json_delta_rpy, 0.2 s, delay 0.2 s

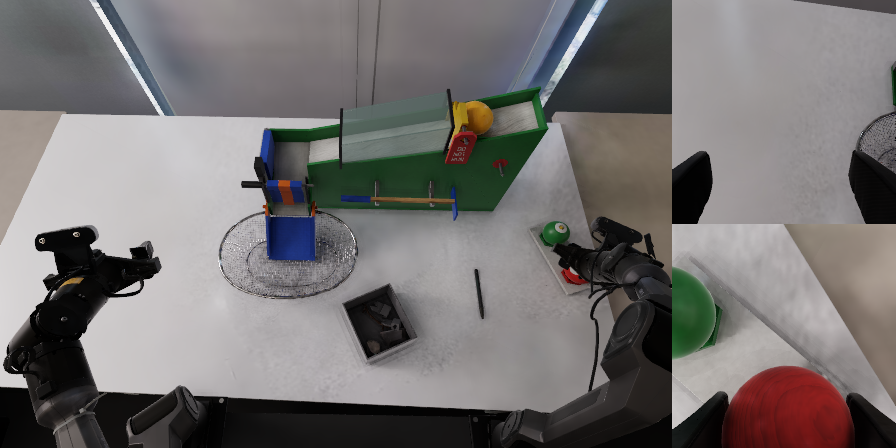R 350 -496 49, 37 -21 -91, -49 -87 0, 65. L 243 391 266, 75 17 -64, 22 -97 0, 81. Camera 3 0 875, 46 5 -89, 6 -100 -2

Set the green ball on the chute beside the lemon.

{"right": {"position": {"x": 0.0, "y": -0.1, "z": 0.5}, "grip": 0.77}}
